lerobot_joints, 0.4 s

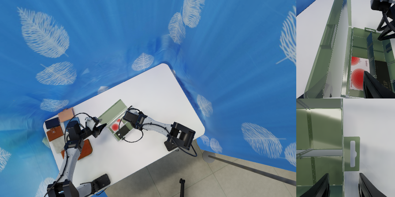R joints 40 93 52 -35 7 24, 256 -124 42, 26 6 -96, 25 -97 1, 39. L joints -18 95 52 -10 46 28, 325 80 121, 19 -81 -55, -91 -36 21, 42. Camera 106 -144 1192, 20 -9 -97, -46 -89 -1
{"right_j1.pos": 39.7, "right_j2.pos": 93.0, "right_j3.pos": 51.7, "right_j4.pos": -34.7, "right_j5.pos": 6.9, "right_j6.pos": 24.1, "right_grip.pos": 39, "left_j1.pos": -17.7, "left_j2.pos": 94.6, "left_j3.pos": 52.2, "left_j4.pos": -9.7, "left_j5.pos": 45.9, "left_j6.pos": 27.9, "left_grip.pos": 42}

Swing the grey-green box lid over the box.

{"right_j1.pos": 41.7, "right_j2.pos": 79.4, "right_j3.pos": 49.8, "right_j4.pos": -44.0, "right_j5.pos": 8.2, "right_j6.pos": 26.2, "right_grip.pos": 41, "left_j1.pos": -17.5, "left_j2.pos": 92.6, "left_j3.pos": 51.0, "left_j4.pos": -10.7, "left_j5.pos": 46.1, "left_j6.pos": 33.1, "left_grip.pos": 42}
